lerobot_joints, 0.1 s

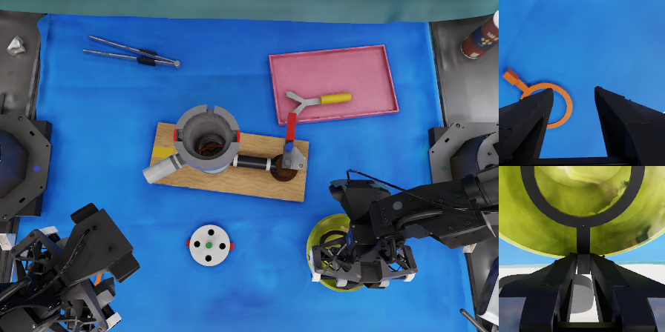R joints 21 4 35 34 49 88, -200 -180 75, -43 -2 -90, 1 -100 2, 8. L joints -40 -6 26 10 68 -84, -180 207 150, 11 -11 -99, -76 -65 -1, 29. Camera -129 7 668, 21 -3 -98, 1 -100 3
{"right_j1.pos": 20.8, "right_j2.pos": 4.1, "right_j3.pos": 35.5, "right_j4.pos": 34.2, "right_j5.pos": 48.9, "right_j6.pos": 88.4, "right_grip.pos": 12, "left_j1.pos": -40.4, "left_j2.pos": -5.6, "left_j3.pos": 25.9, "left_j4.pos": 9.8, "left_j5.pos": 68.4, "left_j6.pos": -84.4, "left_grip.pos": 43}

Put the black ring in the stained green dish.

{"right_j1.pos": 20.8, "right_j2.pos": 4.0, "right_j3.pos": 35.6, "right_j4.pos": 34.5, "right_j5.pos": 48.8, "right_j6.pos": 87.8, "right_grip.pos": 0, "left_j1.pos": -40.4, "left_j2.pos": -5.6, "left_j3.pos": 25.9, "left_j4.pos": 9.8, "left_j5.pos": 68.4, "left_j6.pos": -84.4, "left_grip.pos": 42}
